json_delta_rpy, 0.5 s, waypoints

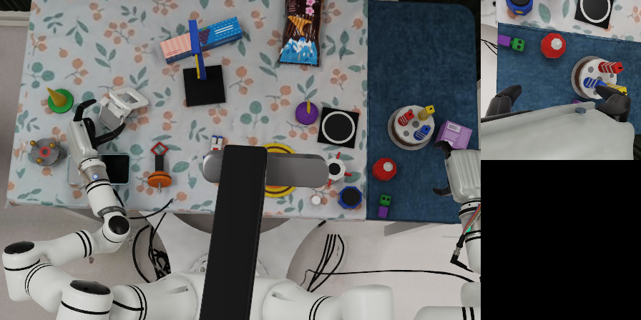R 328 -437 185, 23 30 -93, 96 7 26, 86, tips -2 51 131, -2 152 138, -12 91 82, -30 90 78, -49 95 76. L 443 327 66, 79 -58 -21, 59 81 -1, 88, tips 15 46 134, 16 148 142, 22 87 83, 39 88 76, 57 95 71. Camera 70 -19 1449, 20 1 -98, 5 -100 0

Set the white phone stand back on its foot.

{"right": {"position": {"x": 0.1, "y": 0.1, "z": 0.0}, "rotation": {"roll": 0.0, "pitch": 0.0, "yaw": 0.1}, "grip": 0.87, "thumb": {"thumb_x": 0.0, "thumb_y": 0.1, "thumb_z": 0.0}, "index": {"index_x": 0.0, "index_y": -0.1, "index_z": 0.0}}, "left": {"position": {"x": 6.0, "y": -5.0, "z": -10.5}, "rotation": {"roll": 0.0, "pitch": 0.0, "yaw": -0.1}, "grip": 0.80, "thumb": {"thumb_x": 0.0, "thumb_y": -0.1, "thumb_z": 0.0}, "index": {"index_x": 0.0, "index_y": 0.1, "index_z": 0.0}, "middle": {"middle_x": 0.0, "middle_y": 0.0, "middle_z": -0.1}}}
